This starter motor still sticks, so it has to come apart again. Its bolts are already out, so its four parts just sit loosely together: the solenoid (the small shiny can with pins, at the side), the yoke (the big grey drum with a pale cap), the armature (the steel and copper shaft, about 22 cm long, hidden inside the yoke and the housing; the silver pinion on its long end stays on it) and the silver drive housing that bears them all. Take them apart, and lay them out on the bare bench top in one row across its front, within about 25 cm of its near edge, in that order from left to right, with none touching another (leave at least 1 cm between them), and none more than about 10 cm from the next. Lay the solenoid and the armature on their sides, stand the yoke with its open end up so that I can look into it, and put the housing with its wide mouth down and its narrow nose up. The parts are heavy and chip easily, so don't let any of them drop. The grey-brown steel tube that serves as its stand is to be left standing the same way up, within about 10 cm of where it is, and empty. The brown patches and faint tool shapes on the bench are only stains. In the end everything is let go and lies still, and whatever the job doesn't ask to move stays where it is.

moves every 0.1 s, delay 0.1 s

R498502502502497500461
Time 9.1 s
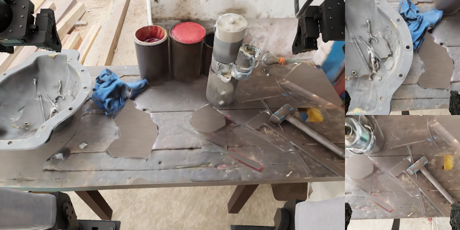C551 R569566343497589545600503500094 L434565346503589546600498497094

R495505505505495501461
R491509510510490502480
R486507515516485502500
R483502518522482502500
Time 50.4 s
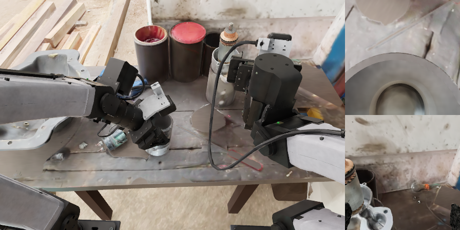C551 R552585363526511596597497474094 L493628341558579518537494407073

R500498500 L500509505506501501490
R500498500 L499509504505500502490
R500498500 L498509503504500502490
R500498500 L498509502504500502490
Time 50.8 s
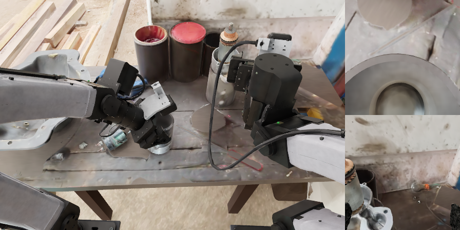C551 R552585363526511596597497474094 L494628342560578519537495407073

R500498500 L497509502504500502490
R500498500 L497509502504500503490
R500498500 L497509501504500503490
R500498500 L496508501503500503490
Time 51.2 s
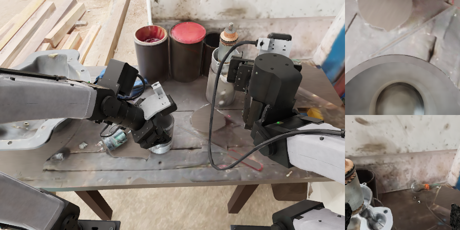C551 R552585363526511596597497474094 L494628343560577520536496407073

R500498500 L496508500502500503490
R500498500 L496507500501499503490
R500498500 L496507500501499503490
R500498500 L496507500501499503490
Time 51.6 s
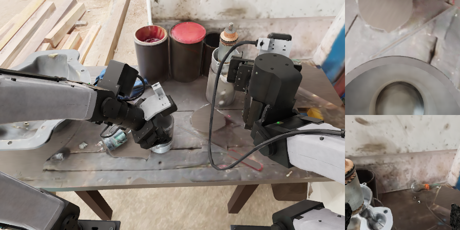C551 R552585363526511596597497474094 L494628343561577521536497407073

R500498500 L496507499501499503490
R500498500 L495507499500499503490
L495506498500499503490
L496506498499499503490
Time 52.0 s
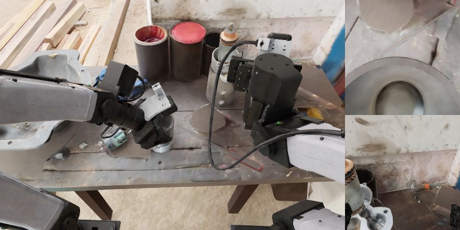C551 R552585363526511596597497474094 L494629343561576522535499406073

L496506498499499503490
L495506497498499503490
L495505497498499503490
R492502501500500500470 L497502498499499502490
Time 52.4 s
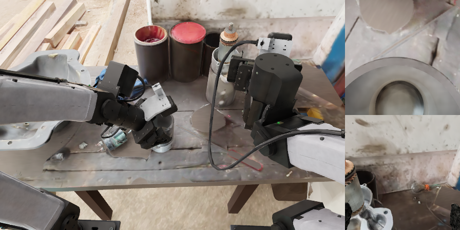C551 R552585363526511596597497474094 L494629343561576522535499406073

R484505502500499500470 L499498499500500501490
R471508504500499499484 L499498499499500501521
R461513506 L499498499499500501521
R464512506499501499500 L499498499499500501519
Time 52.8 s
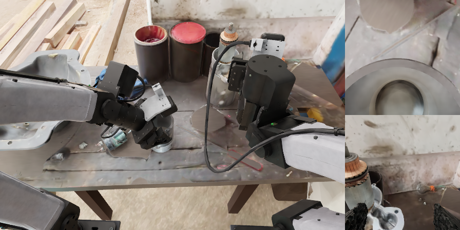C551 R546586364523510597597497477064 L494629344560576523536500407083

R467505511 L500497498
R468499516503503501500 L501496498
R470500517503503501500 L502496498
R485501518 L498489498
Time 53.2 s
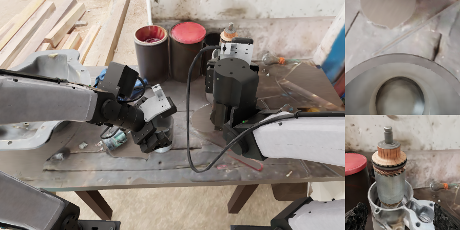C551 R534589367521511597598495480064 L493630343559578522536499407092

R500501519502502500500 L495482498
R503499514 L489469497502500497500
R502501510 L485455497504500496500
R496502506 L482446496506497494500
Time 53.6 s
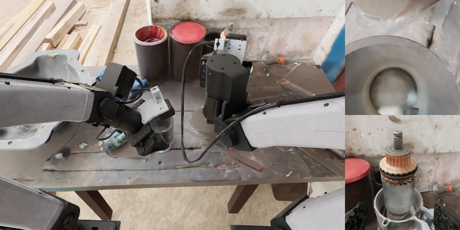C551 R534589371522509597597497478064 L491628341557579520536498407092

R495504505 L483445492507496492500
R496505505498499498500 L490461490504497493500
R496505505498499498500 L493464496505494490500
R496505504498500498500 L494464502506490488500
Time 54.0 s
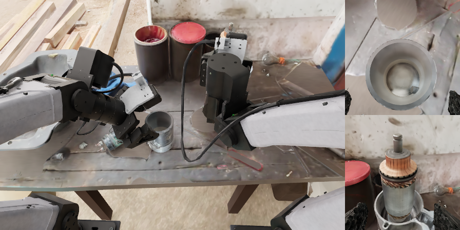C551 R533588371522508597598498478064 L485615339559575529541504409092

R498504503 L494459513510485484500
R499502501 L496458519511482482500
L499464527512481481500
L500466535513480481500
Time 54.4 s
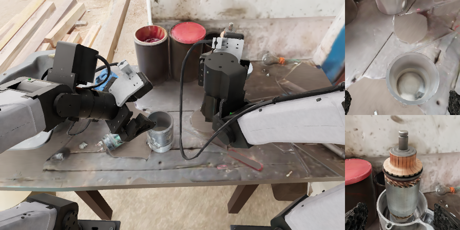C551 R533589372522509597598497478064 L483605342562566543552507415093

L500465540515479481500
L499465541516479482500
L499467536515482485500
L500470531514484486500
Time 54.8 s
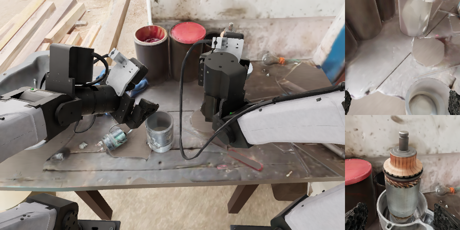C551 R533589372522509597598497478064 L483600350561554559567505426093

L501473527513486488500
L500477524512487489500
L499478522511488490500
L499479520511489490500
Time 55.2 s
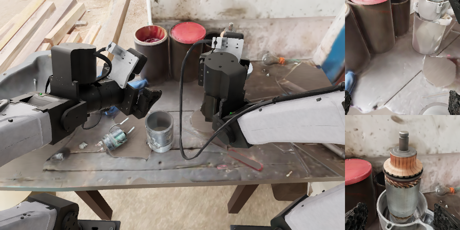C551 R533589372522509597598497478064 L484597356558545568575505434093

L499481516509491492500
L499481514509491492500
L499481514509491491500
L499481515510490491500
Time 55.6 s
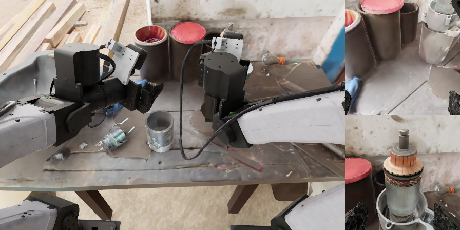C551 R533589372522509597598496478064 L484595359555539574579505439093

L498484512508492492500
L498483510507494493500
L497483508507495494500
L498485507506496495500
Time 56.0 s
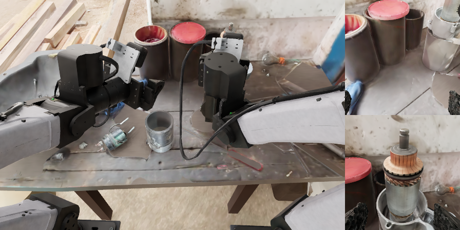C551 R533589372522509597598496478064 L484594361553536577581504442093

L498486506506496495500
L499487505505497495500
L499489504505498496500
L499491503504498497500
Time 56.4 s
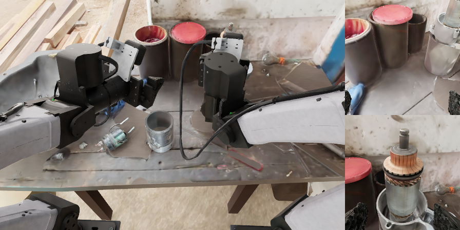C551 R533589372522509597598496478064 L484593361552533579583504444093

L500493502503499498500
L500496501
L500498500
hold
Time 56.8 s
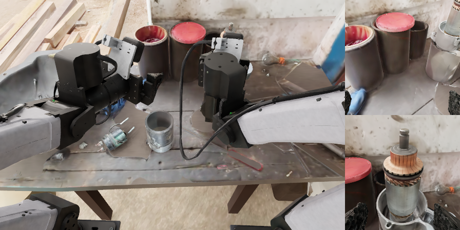C551 R533589372522509597598496478064 L484591362551529581584503445093

hold
hold
R502499507 L490500496500497501500
R504499514 L479500493500494501500
R506500526501499500500 L470498491500491501500
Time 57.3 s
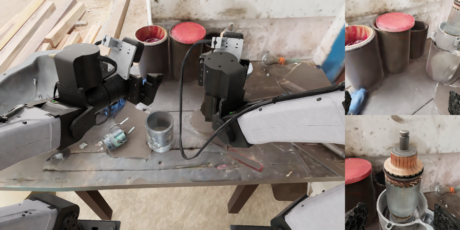C551 R533589373522509597597497478064 L483591362551529581584504446093

R508505536501499500500 L464497491500489501500
R506506535502497500500 L473501494498492502500
R501502530503496500500 L484507496496495502500
R498497518504495501500 L492510497495498502500
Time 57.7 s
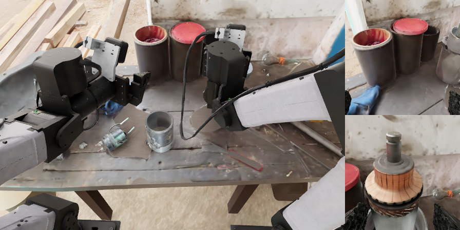C551 R537590382526510596597495474064 L476588360545525586588505453093

R496495510504495501500 L494509498496498502500
R496496505504496501500 L494507498497498502500
R497498504503497501500 L494506499497498501500
R498498504503497501500 L495504499
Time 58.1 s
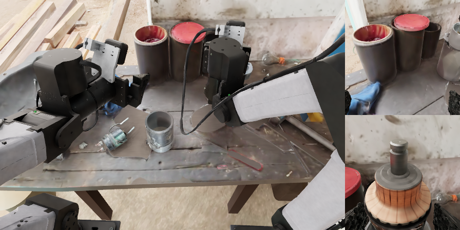C551 R536589385524508597597496476064 L475589359543528586588504454093

R498499504502498501500 L497502499
R499500503
R499501502
R499500501501499500460
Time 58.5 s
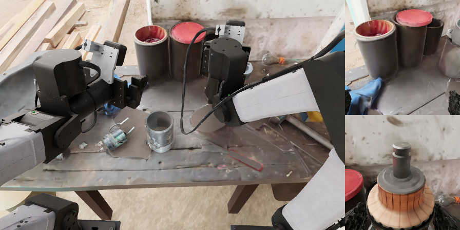C551 R536589386522507597597497478064 L474590359542530586589504454093

R500499500500500500460
R500500500500500500460
R499500500500499500460
R499500500500499500460
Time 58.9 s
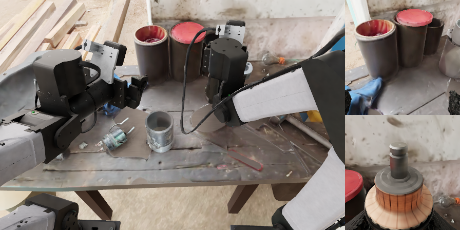C551 R536589386522507597597497478045 L474590359542530586589504455093

R499490500504500502490
R499480500507500504490
R499467499510500505490
R499454498513500507490
R499450497512500506490
R498446496510500505490
R499436495512500506490
R500426493516500508490
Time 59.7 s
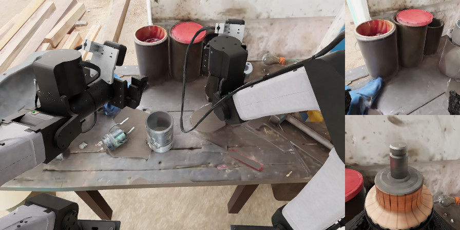C551 R536589386522509597598495478045 L474590359542530586589504455093

R500426493518500509490
R501427492519501509490
R502427492521501510490
R503427493521501510490
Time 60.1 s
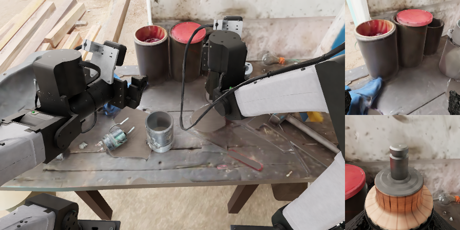C551 R535589386521513597598493480045 L474590359542530586589504455093

R504427493522502510490
R503427492522502510490
R503419491522502511490
R504424491521502510490
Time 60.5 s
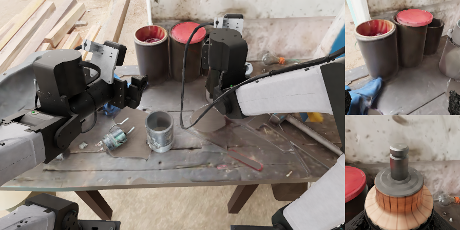C551 R535587386520512597598493480045 L474590359542530586589504455093

R504424490520502510490
R503427490518501509490
R503426489516501508490
R503421487516501508490
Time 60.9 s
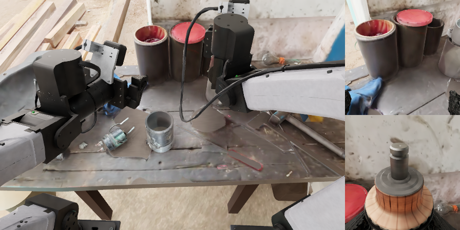C551 R535577385521509597598496480045 L474590359542530586589504455093

R503429488516501508490
R504429487516502508490
R504428486515502507490
R504423484513502507490
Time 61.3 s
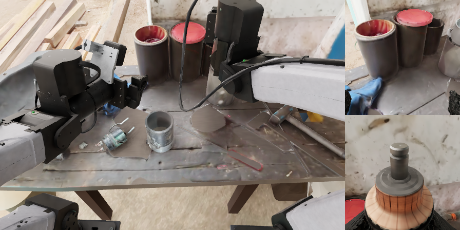C551 R535566384521506598598498479045 L474590359542530586589504455093

R504428484513501507490
R505424483514501507490
R506422481514501507490
R505431483512501506490
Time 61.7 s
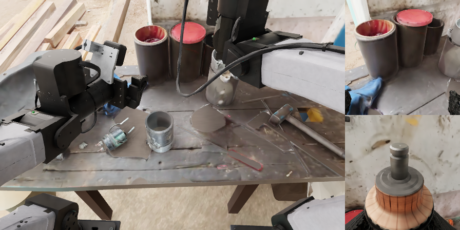C551 R535554383521505598598499479045 L474590359542530586589504455093

R502429480510501506490
R501427478508500506490
R501435479508500506490
R498440475504500507490
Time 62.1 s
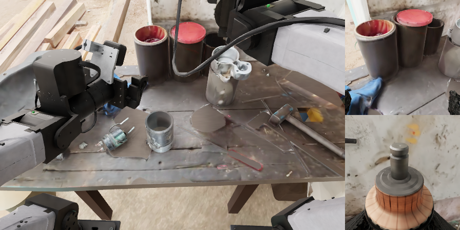C551 R533542381520507598598498480045 L474590359542530586589504455093

R494449472498500507490
R489473471491499507490
R486496473487499507490
R487524480483500506490
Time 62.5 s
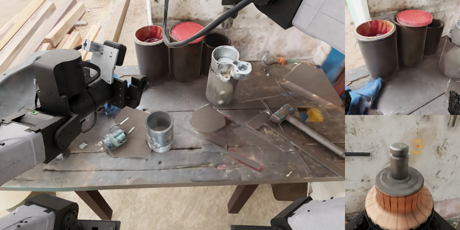C551 R529530373516514598599498484045 L474590359542530586589504455093

R489544486479500503490
R492543491482502503490
R492541495484502504490
R489538497486501505490
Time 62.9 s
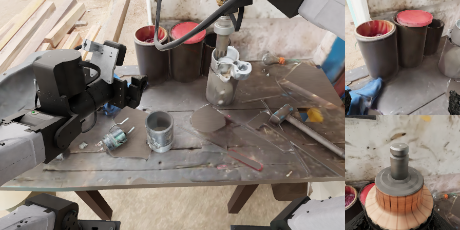C551 R526542367513535593599495488045 L474590359542530586589504455093

R488535497488501505490
R489536497488501504490
R490540498488502504490
R491543499487502503490
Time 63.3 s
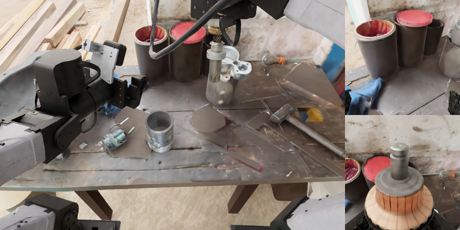C551 R522553364509551586600496492045 L474590359542530586589504455093

R492549499485502501490
R492556498483501499490
R494559498482501498490
R496562497481501497490
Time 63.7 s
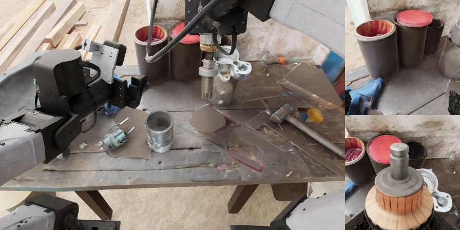C551 R519563362505563578600498496045 L474590359542530586589504455093

R498562496480501497490
R500558496482502497490
R502559495481502497490
R505562494479502496490
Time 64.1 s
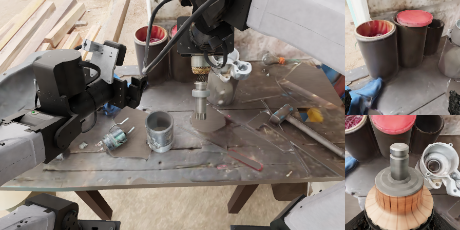C551 R515577360501575566600498501045 L474590359542530586589504455093

R507557494480502496490
R508560492478501495490
R508563489475500495490
R509556488478500494490
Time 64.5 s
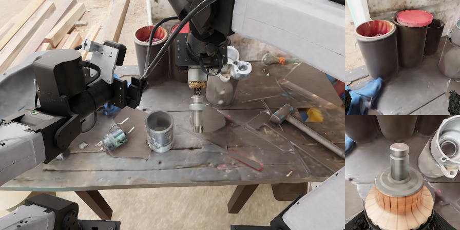C551 R514588360498584553600500503045 L474590359542530586589504455093

R510560485475499494490
R512562482472498493490
R513552481475498493490
R514554478472497493490
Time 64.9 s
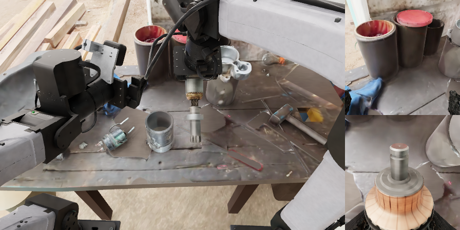C551 R513600361497592539600502504045 L474590359542530586589504455093

R514551475470496494490
R513541476474496494490
R514540475473496494490
R514536472472496494490
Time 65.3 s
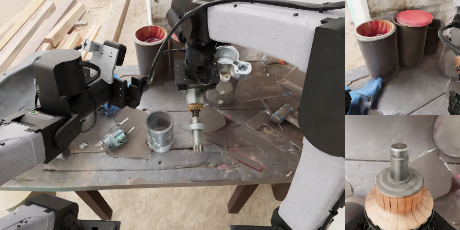C551 R513611361497597524600501507045 L474590359542530586589504455093

R514534471472496494490
R516534468470496494490
R518532464470496494490
R519528461470497494490
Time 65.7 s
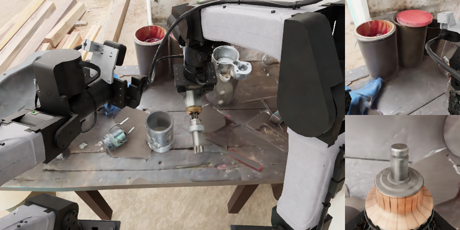C551 R512617363495599514599503511045 L474590359542530586589504455093

R519525459470497493490
R519522458471498493490
R519521456471498493490
R519522454471498493490
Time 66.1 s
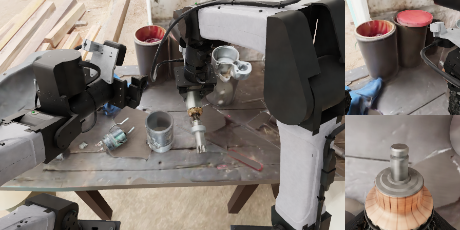C551 R513621364496600506599503514045 L474590359542530586589504455093

R521522453469498493490
R520519453471499493490
R520516453473500493490
R520512452475501493490
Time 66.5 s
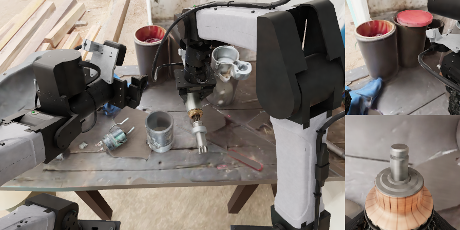C551 R513624364496600501599504516045 L474590359542530586589504455093

R519510452475501493490
R519510452475501493490
R519510452475501493490
R519510453476501492490
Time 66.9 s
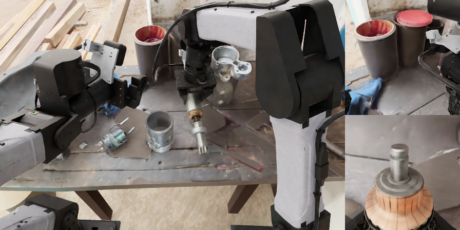C551 R513625363495600498599505515045 L474590359542530586589504455093

R518507457479500493490
R517503461482500493490
R515499465484500494490
R514499468486500494490
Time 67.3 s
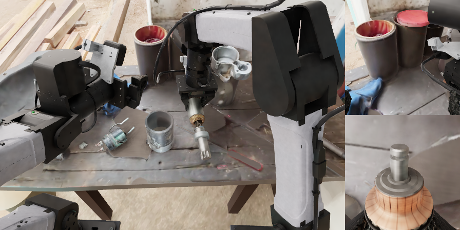C551 R515627360496600491599505515045 L474590359542530586589504455093

R513499470487500494490
R511499474489500495490
R510500478490500495490
R508500482492500496490
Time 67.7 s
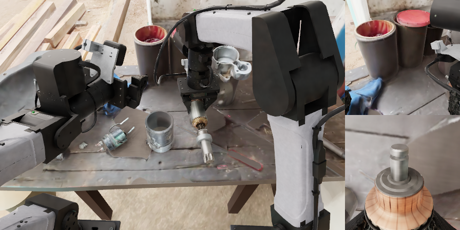C551 R516627356499599485599504515045 L474590359542530586589504455093

R507500486494500497490
R505500490496500498490
R503500494
R501499497
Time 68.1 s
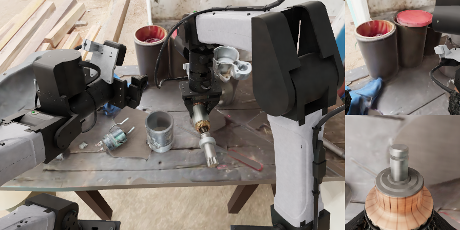C551 R518627353501598480599502514045 L474590359542530586589504455093

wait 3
R500507501
R501515502
R501522503
R499525506
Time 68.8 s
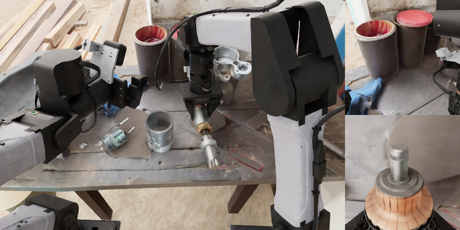C551 R519628351502597477599501514045 L474590359542530586589504455093

R497525511504499501490
R497522513504499502490
R496519512504499502490
R497517511504500501490
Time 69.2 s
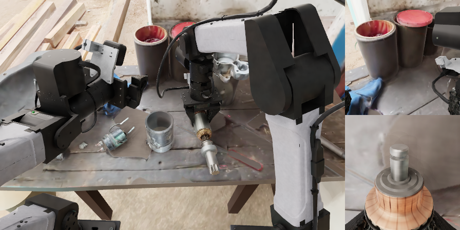C551 R519633351503597477599501515045 L474590359542530586589504455093

R497517509503500501490
R498516508
R498516508
R498516508
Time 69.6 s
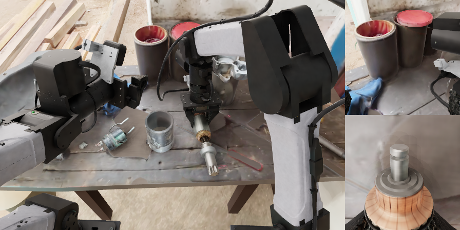C551 R519636351502597477599501515045 L474590359542530586589504455093

R498513508503500501490
R498511508503500501490
R498509508
R498508508
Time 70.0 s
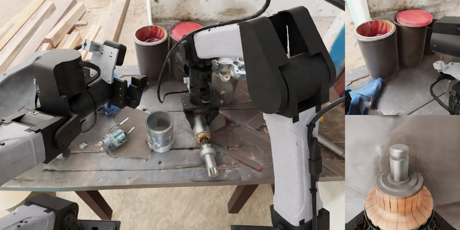C551 R519638351502597478599501515045 L474590359542530586589504455093

R498508508
R498507506
R499505505
R499505505
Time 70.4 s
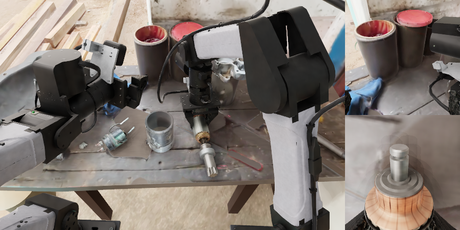C551 R518638352502598479599501515045 L474590359542530586589504455093

R499505505
R499505504
R499505504
R499504504
R499504503
R500504503
R500502502
R500500500500500500490
R500500500500500500521
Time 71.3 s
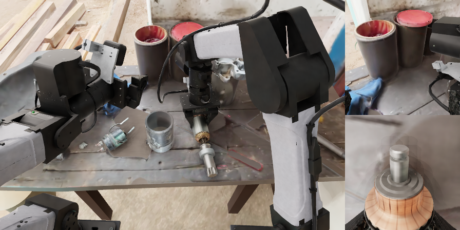C551 R518638352502598479599502515045 L474590359542530586589504455093

R500500500500500500521
R500500500500500500519
hold
hold
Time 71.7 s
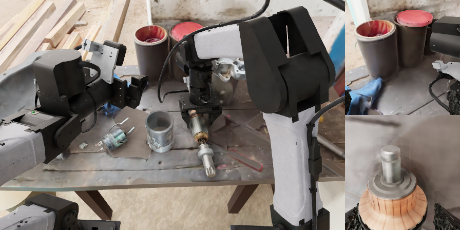C551 R518638352502598479599502515064 L474590359542530586589504455093

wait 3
R499492501
R499485502
R499471503
R499457503
